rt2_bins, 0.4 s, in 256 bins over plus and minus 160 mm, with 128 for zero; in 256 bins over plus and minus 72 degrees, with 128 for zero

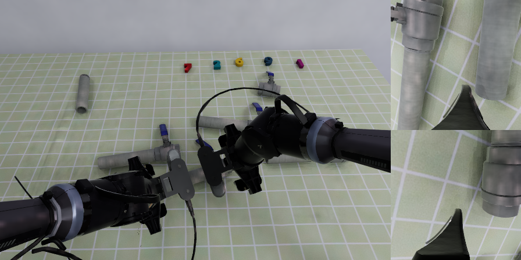R 320 -41 51, 32 13 -94, 89 30 34, 69. L 265 141 45, 47 4 -88, -84 -30 -46, 54. Camera 32 38 551, 62 0 -78, -2 -100 -2

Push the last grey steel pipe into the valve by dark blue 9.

0 130 123 143 128 128 127 77 121 130 152 128 128 131 118
